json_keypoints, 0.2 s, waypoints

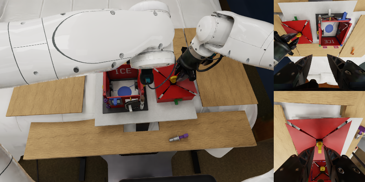R 457 -144 120, -1 26 -97, -100 -4 0, 26. L 424 7 293, 49 1 -87, -4 100 -1, 44. Camera 89 34 735, 44 -2 -90, -4 -100 0
{"right": {"points": [457.9, -175.0, 236.4, 479.8, -143.2, 120.5, 433.8, -145.1, 120.4]}, "left": {"points": [365.3, 5.3, 398.1, 422.5, 38.3, 293.0, 425.3, -25.3, 293.8]}}

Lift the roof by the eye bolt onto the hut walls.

{"right": {"points": [456.3, -172.3, 230.0, 478.1, -140.1, 114.1, 432.0, -142.3, 114.0]}, "left": {"points": [365.3, 5.3, 398.3, 422.2, 38.2, 293.0, 425.5, -25.1, 294.2]}}
